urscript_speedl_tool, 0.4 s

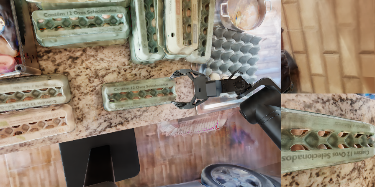R 258 641 -17, -71 70 -10, -11 2 99, 90. L -433 407 118, 16 25 95, 99 1 -17, 95. Camera 694, 23 97 -4, 97 -23 0

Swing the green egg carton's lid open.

speedl(in_tool([0.001, -0.035, 0.001, -0.08, 0.01, 0.13]), a=5) # right
rq_move(42) # right
speedl(in_tool([0.000, 0.000, 0.000, 0.00, 0.00, 0.00]), a=5) # left
rq_move(0) # left
